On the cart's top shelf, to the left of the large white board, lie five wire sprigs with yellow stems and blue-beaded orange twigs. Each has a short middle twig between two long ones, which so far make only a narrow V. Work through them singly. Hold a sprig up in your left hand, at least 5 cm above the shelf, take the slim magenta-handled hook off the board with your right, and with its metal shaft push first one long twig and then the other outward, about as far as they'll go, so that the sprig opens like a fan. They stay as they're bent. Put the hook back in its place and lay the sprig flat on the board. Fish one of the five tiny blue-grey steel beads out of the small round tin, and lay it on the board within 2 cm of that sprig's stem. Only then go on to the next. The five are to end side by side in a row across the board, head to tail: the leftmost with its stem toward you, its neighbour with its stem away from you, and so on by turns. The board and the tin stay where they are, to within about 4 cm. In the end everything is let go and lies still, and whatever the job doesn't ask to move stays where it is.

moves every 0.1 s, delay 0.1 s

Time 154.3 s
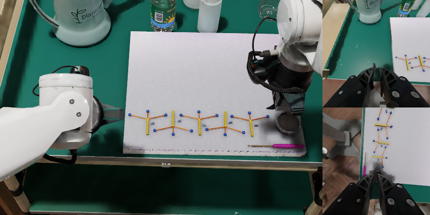C556 R558692380500600504491496599011e583607306 L464694375499586550600500502012e406632291

hold
hold
hold
hold
hold
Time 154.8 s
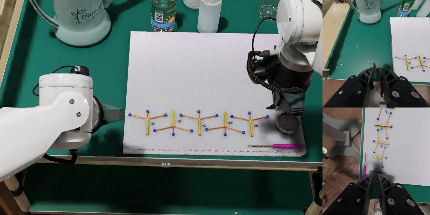C556 R557692380500600504491496599011e582607306 L464694375499586550600500502012e406632291

hold
hold
hold
hold
hold
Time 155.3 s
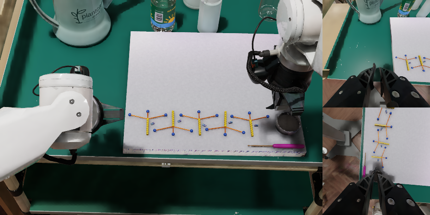C556 R557692380500600504491496599011e582607306 L464694375499586550600500502012e406632291

hold
hold
hold
hold
hold
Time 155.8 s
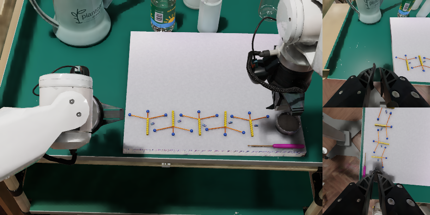C556 R557692380500600504491496599011e582607306 L464694375499586550600500502012e406632291

done
